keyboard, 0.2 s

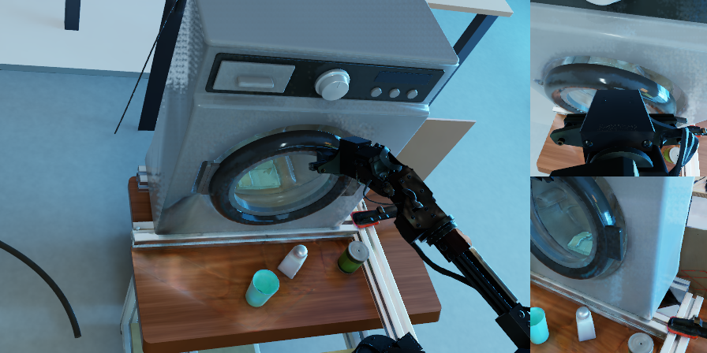R 287 613 547, -32 64 70, 91 0 42, 10. Camera 937, 24 76 61, 95 -30 0

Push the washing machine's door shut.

> d1 r14 s11 i7 q2 l3 z40
